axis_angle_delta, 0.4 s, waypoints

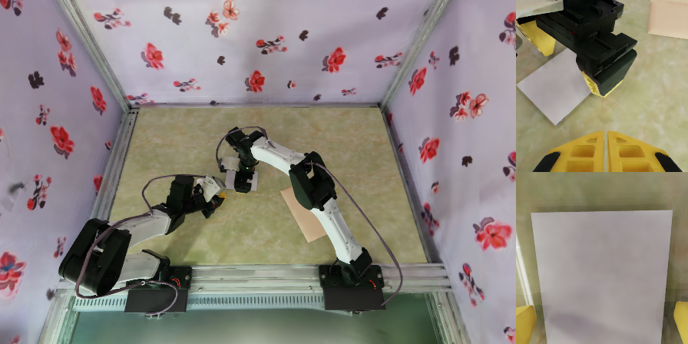R 363 49 19, 3 20 -98, 100 -8 1, 92. L 258 114 78, 49 -68 -55, -81 -59 1, 0. Camera -175 -1 960, 51 -1 -86, -1 -100 0

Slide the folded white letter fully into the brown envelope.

right position: 0.0 0.0 -0.5; rotation: -0.64 0.46 -0.62 0.4; gripper: 9.3
left position: 0.0 0.0 0.0; rotation: -0.55 0.01 -0.83 0.5
